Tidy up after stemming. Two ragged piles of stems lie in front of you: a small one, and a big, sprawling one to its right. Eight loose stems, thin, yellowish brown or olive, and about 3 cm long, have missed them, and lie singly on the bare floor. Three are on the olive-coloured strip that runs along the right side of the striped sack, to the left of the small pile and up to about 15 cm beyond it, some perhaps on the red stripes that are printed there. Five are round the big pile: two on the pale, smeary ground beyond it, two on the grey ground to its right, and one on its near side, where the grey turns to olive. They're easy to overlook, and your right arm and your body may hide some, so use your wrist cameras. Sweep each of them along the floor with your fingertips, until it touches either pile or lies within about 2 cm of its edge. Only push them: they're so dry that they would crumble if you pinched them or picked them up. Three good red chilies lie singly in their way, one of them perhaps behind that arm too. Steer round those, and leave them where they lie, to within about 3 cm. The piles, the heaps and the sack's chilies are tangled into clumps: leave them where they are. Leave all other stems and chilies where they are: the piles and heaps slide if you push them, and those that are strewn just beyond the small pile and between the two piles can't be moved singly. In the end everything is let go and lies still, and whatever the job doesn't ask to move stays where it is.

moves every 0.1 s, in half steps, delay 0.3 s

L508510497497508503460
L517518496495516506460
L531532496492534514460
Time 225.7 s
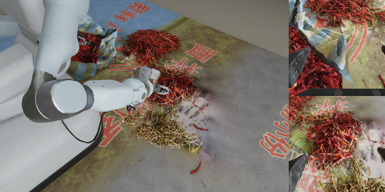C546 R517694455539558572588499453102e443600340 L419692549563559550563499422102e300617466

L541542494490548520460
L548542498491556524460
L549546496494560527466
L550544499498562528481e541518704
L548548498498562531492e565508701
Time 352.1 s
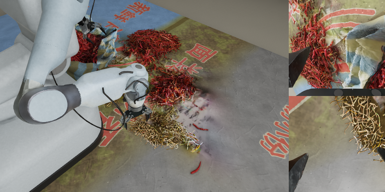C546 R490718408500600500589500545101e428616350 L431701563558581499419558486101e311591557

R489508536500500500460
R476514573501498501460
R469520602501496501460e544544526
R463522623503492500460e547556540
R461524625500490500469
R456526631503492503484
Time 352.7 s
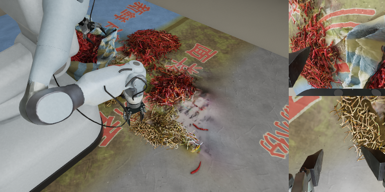C546 R486721421500600499589500545046e431622355 L431701563558581499419558486101e311591557

R460524632504492501495
R461534625501494501500e491574598
R463542620501494501500e480570607
R470570589501494501500
R482594555
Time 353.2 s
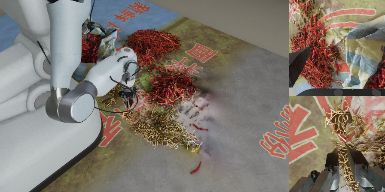C546 R477727451501600499586500551015e438637370 L431701563558581499419558486101e311591557

R488584519
R492560506
R499530501
R497508503
R499500504
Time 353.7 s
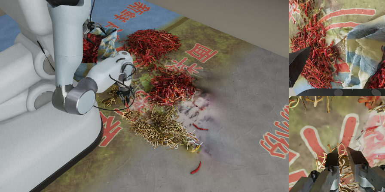C546 R473745464501600500585499553015e435646385 L431701563558581499419558486101e311591557

R499500504
R499500504
R499500504
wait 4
R499504499500498500500
R498510496
R498510490
R499508486
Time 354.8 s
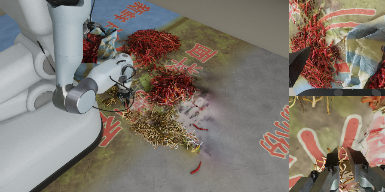C546 R473747464501600500585500553015e434646386 L431701563558581499419558486101e311591557

R503506481
R508504477
R508502477
R506500479
R506500479
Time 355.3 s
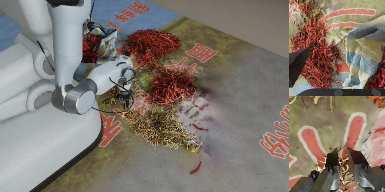C546 R473748462500600500584500554015e434646385 L431701563558581499419558486101e311591557

R506500479
R505500483
R505500483
R505500483
R505500483
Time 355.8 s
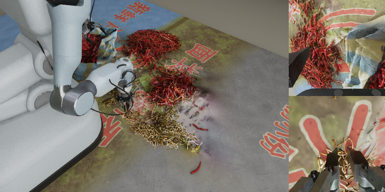C546 R473748458500600500584500554015e434645382 L431701563558581499419558486101e311591557

R505500483
R506500481
R506500484
R505500488
R504500493
